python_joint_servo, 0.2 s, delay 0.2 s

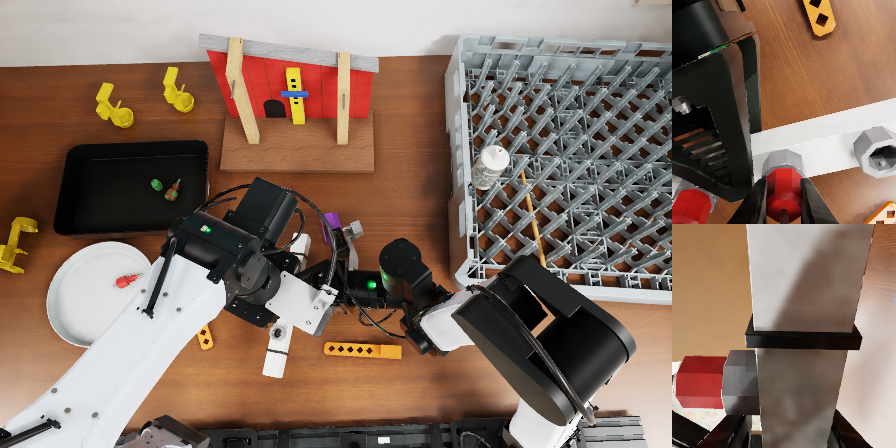R joints 38 112 29 68 -44 78, 241 87 91, 12 98 -18, 0 -18 -98, 33. L joints -27 83 63 -65 9 89, 215 102 130, -1 -19 -98, -89 46 -8, 17. Camera 70 27 792, 36 -1 -93, -4 -100 0
right.servo_j([0.657, 1.948, 0.505, 1.182, -0.776, 1.361])
right.gripper.move(0.033)
left.servo_j([-0.478, 1.440, 1.103, -1.136, 0.158, 1.548])
left.gripper.move(0.017)

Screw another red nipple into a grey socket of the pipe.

right.servo_j([0.658, 1.940, 0.506, 1.161, -0.775, 1.349])
right.gripper.move(0.012)
left.servo_j([-0.478, 1.440, 1.106, -1.137, 0.158, 1.547])
left.gripper.move(0.003)
